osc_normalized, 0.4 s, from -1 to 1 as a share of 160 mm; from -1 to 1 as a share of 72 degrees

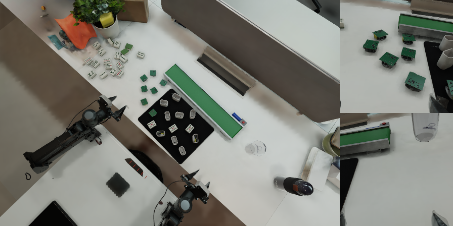R 250 -302 95, 95 -4 -31, -9 -98 -15, 79. L 242 286 109, 96 -4 -29, 0 -99 14, 80. Camera 208 -118 1071, 18 16 -97, 68 -74 0

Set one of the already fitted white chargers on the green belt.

[0.168, 0.205, -0.048, -0.070, 0.078, 0.158, -0.33, 0.030, -0.404, -0.065, 0.029, 0.116, -0.147, -0.31]
